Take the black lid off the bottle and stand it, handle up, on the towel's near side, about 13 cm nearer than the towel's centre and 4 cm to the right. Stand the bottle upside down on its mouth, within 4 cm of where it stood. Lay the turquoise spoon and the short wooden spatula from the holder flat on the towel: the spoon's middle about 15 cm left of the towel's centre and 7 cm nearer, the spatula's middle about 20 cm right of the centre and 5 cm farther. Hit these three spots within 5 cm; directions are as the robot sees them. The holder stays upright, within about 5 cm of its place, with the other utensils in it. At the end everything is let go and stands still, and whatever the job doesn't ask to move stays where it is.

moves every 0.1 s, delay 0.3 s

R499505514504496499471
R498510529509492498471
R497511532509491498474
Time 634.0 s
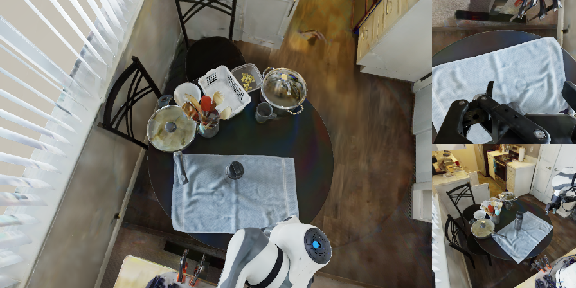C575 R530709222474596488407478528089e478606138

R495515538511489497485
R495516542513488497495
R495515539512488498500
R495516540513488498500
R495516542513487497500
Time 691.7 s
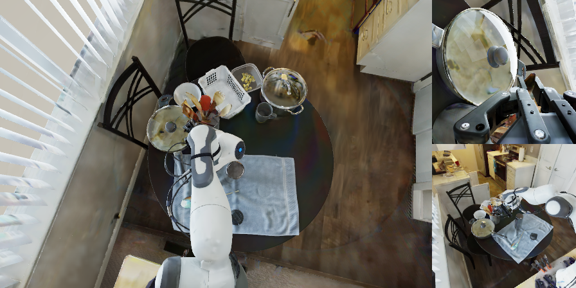C575 R463745337433560544470425559016e492648205

R483433475
R484431475
R484430474
R486449477
R488468479
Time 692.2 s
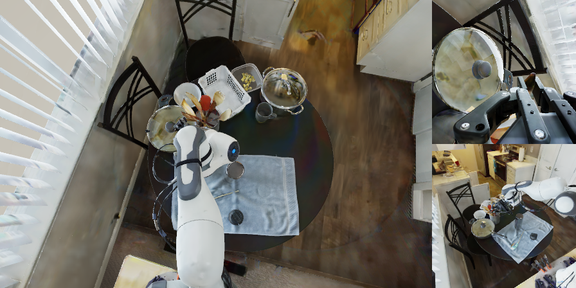C575 R457726332434561544470425559016e488635197

R490485483498498502490
R491493486498498502490
R492495488498498502490
R492493490499498502490
R493491492
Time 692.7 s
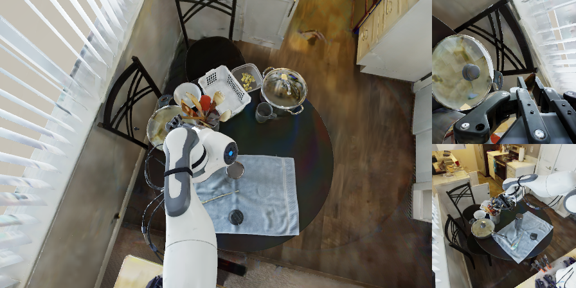C575 R456712329435561546471425559016e485627190

R495491494
R497494497
R498497499
hold
R499502501
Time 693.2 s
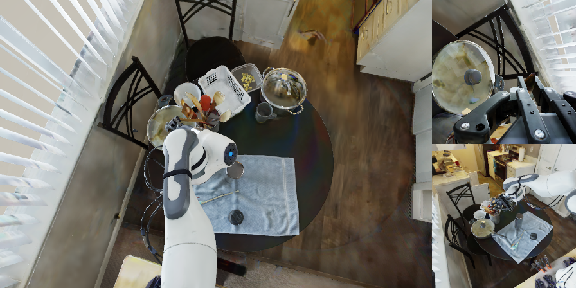C575 R454711326434561544471425559016e485625188

R499502501
R500501502
R500501502
R501501502
R500501502
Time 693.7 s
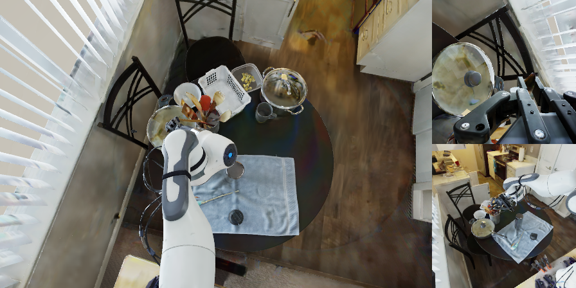C575 R453710326433560544471425560016e484625187

R500501502
R500501502
R500501502
R509504490503498496490
R517508478505497491490
R522510470507496489490
R527509462508497487490
R529508457509497485490
R531508453509497484490
R525506460507497486490
R525506459507497486490
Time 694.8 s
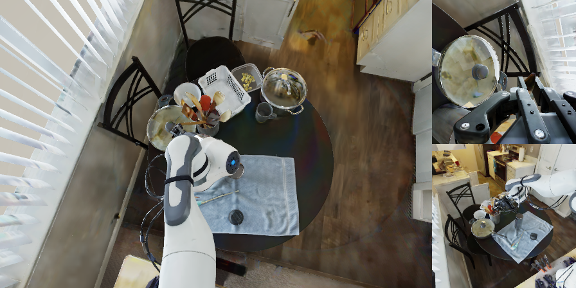C575 R459714320437563545462425554016e484622184

R527507459507497485490
R530509456508496484490
R525507463507497487490
R527507463507497487490
R529507463507497486490
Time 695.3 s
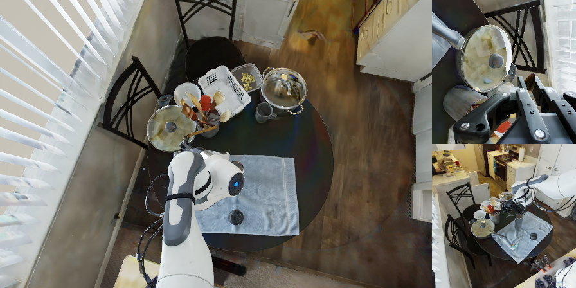C575 R468717307445569548448427545016e482616175

R533509460507496484490
R527507467506497487490
R529507467506497487490
R531507467506496486490
R535509465506496485490
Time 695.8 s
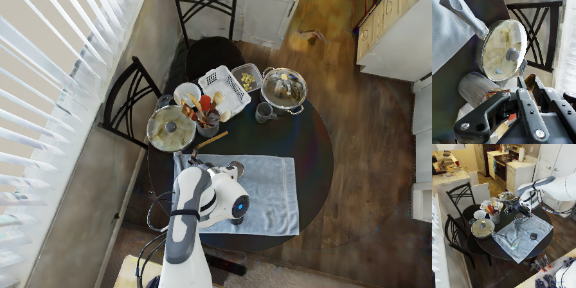C575 R478721295453572551436432537016e479612167

R529506470505497487490
R531507471505497487490
R533507471504496487490
R537509469504496486490
R532507475504497488490
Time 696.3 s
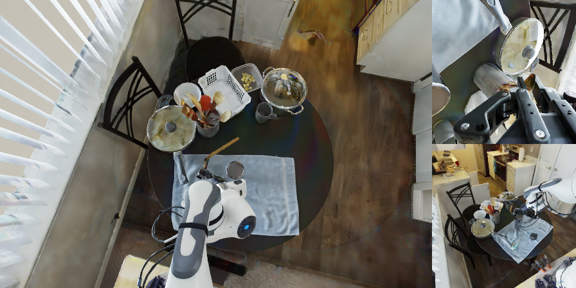C575 R488725285461575554427440531016e478610161

R533507475504497488490
R535508476503496488490
R539509474503496487490
R533507479503497489490
R535508479502497489490
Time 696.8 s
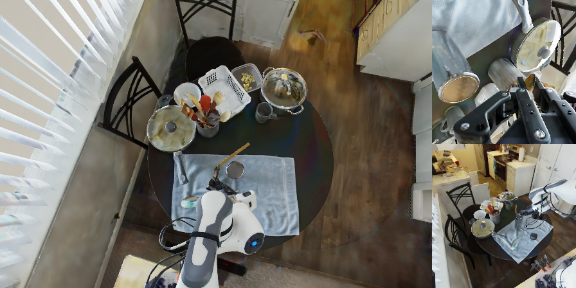C575 R500730276468577555419448526016e478609158

R537509479502496488490
R542510478502496487490
R535508482502497489490
R536510483501497489490
R538512483501497489490
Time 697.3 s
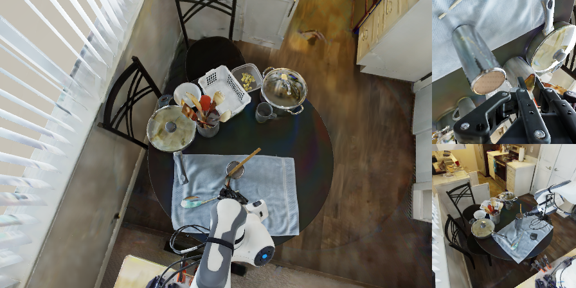C575 R512734268475579556413456522016e480609157

R543515481500496488490
R537514485500497490490
R538515485500497490490
R540516485500497489490
R544517484500496488490
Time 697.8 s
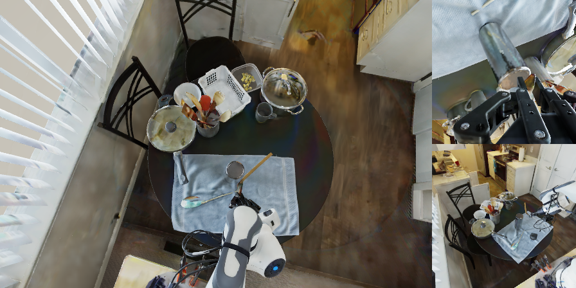C575 R525737261481580557408465519016e482609157

R538514488500497489490
R540517489500497489490
R542520490500496489490
R545523489500496488490
R540520492500497490490
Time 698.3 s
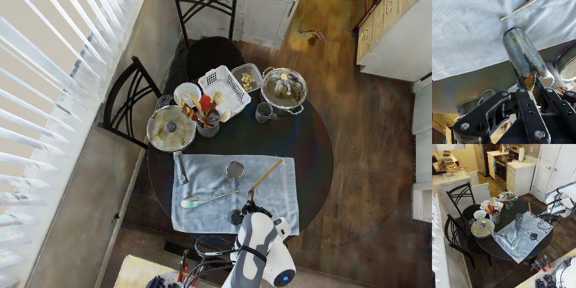C575 R537742253488582557405474516016e486610159

R539525493499497490490
R539528494499496490490
R541533493498496489490
R535529494498497491490
R533534496498497492490e531520520
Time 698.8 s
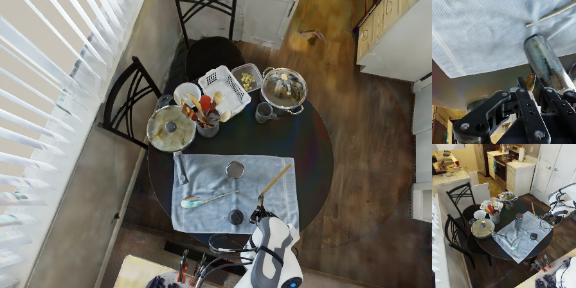C575 R549749248494582557402483513016e492613163

R530539497497497492490e533523521
R530544498497497491490
R525538500497497493490
R520541502497497494490
R517544504497497495490
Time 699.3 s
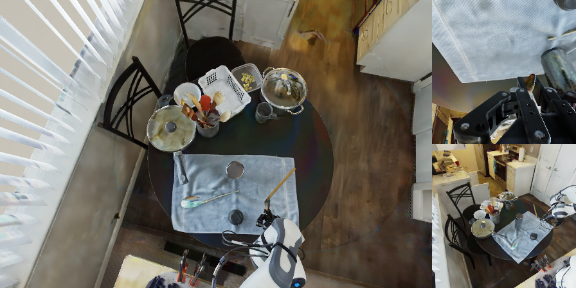C575 R559762243499583555401492511016e500619170

R515549505496497494490
R513542505496498495490
R512545505496498495490
R512547505496498495490
R512549505496498495490
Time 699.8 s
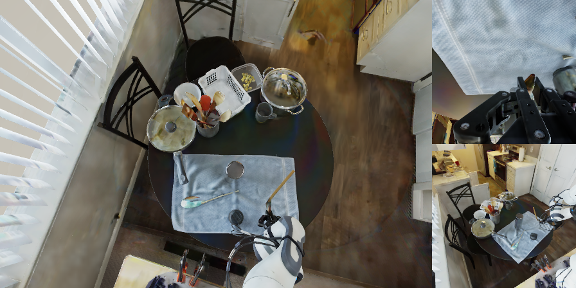C575 R562774243501585553400496509016e508626177

R511541505496498496490
R510538505497498497490
R509534505497498497490
R508531504498498497490
R507528504498499497490
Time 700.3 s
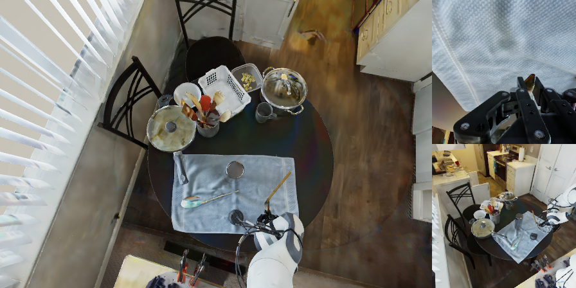C575 R564789243502586551400498508016e514636184

R507521503498499497490e504518513
R506518503498499497490e502516512
R505516503498498497490
R503515504
R503515504
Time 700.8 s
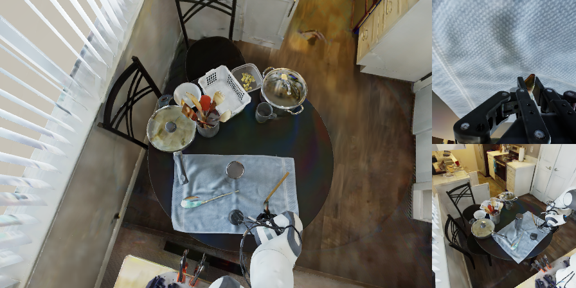C575 R565798243503587550400499508016e517643188

R503515503
R503516503
R503514503
R503511504
R502508504e498508507
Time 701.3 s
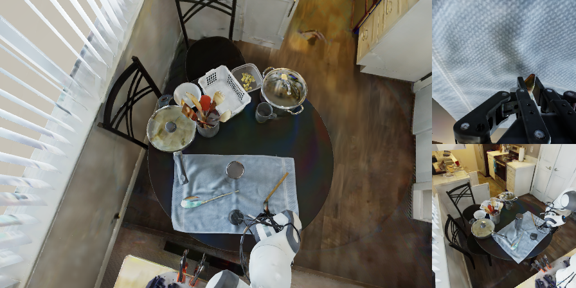C575 R565801243504587549400500507016e517646190

R502506504500499499528e498506506
R501505504500499499528
R500504505501499500528
R500504504501499500518
R501504502501499500508
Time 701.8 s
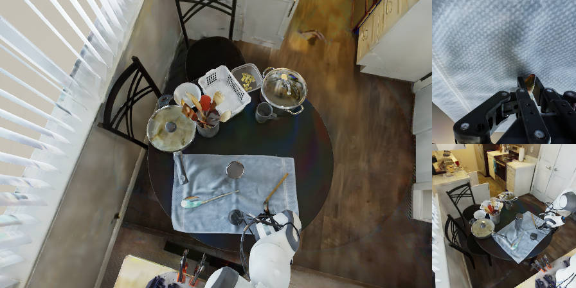C575 R566803243504588548400501507021e518648191

R501503500
hold
hold
hold
hold
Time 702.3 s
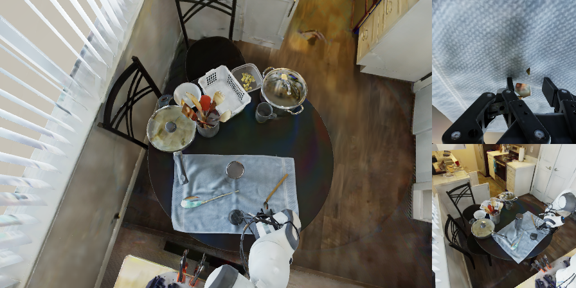C575 R566805244504587549400501506044e518649192

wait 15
R499479499
R499460498
R497439493499500500540
R494424487499500501540
R490417481498501501540
R488415477497501501532
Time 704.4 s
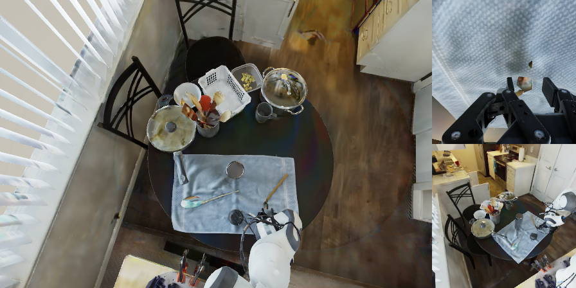C575 R567800245505587550400502506045e516645190

R487439479497502501522
R488464483497502501513
R491486487497502501500
R494499489496501501500
R497503492496501501500
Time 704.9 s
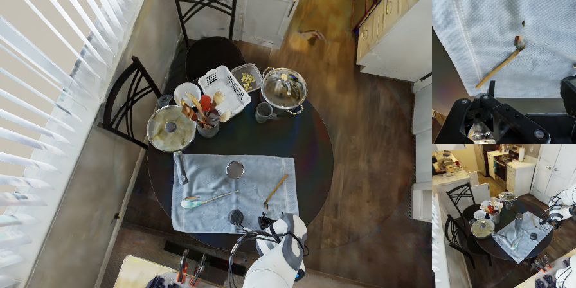C575 R566774242504586551400502505087e508627179

R499502495496501501500
R501501497497501500500
hold
hold
hold
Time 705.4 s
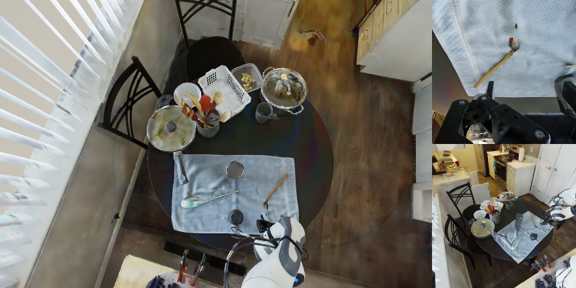C575 R564772239503587550400501505089e506624176

hold
hold
hold
hold
hold
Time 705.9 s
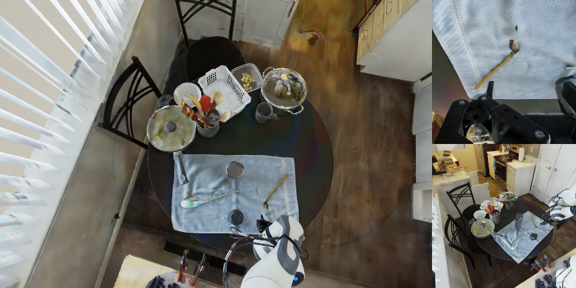C575 R564772239504587548400501506089e506624176

hold
hold
hold
hold
hold
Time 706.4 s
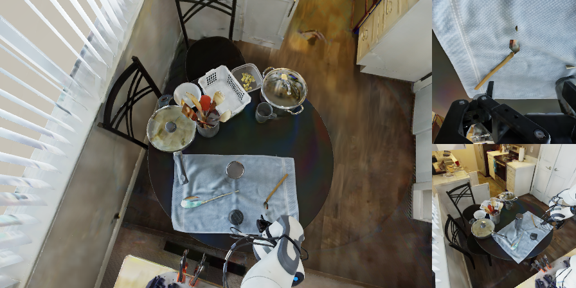C575 R564772239504587548400501506089e506624176

hold
hold
hold
hold
hold
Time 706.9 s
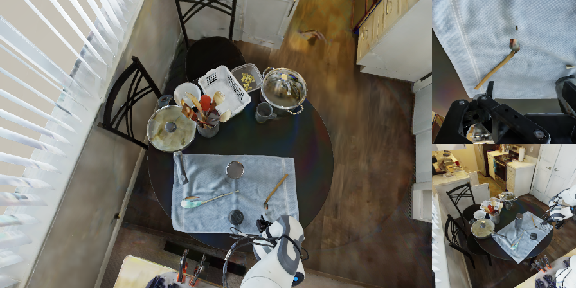C575 R564772239504587549400501506089e505624176

done
